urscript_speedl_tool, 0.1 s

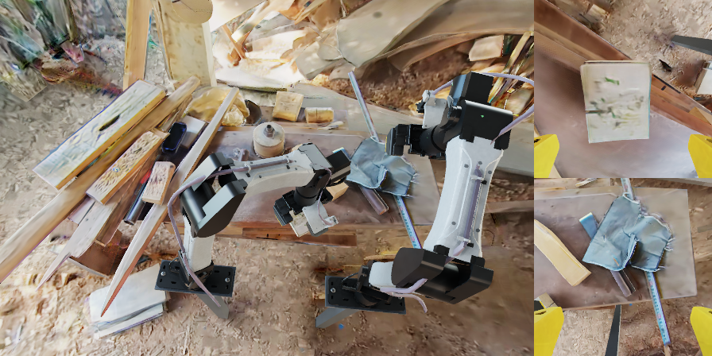R 355 587 426, 6 89 45, 99 -2 -11, 94. L 109 804 362, 0 100 0, -87 0 -49, 94. Camera 893, 1 86 50, 100 -2 0

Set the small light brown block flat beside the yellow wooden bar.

speedl(in_tool([0.000, 0.000, 0.000, 0.00, 0.00, 0.00]), a=5) # right
rq_move(0) # right
speedl(in_tool([0.012, -0.027, 0.092, 0.00, 0.00, 0.00]), a=5) # left
rq_move(0) # left
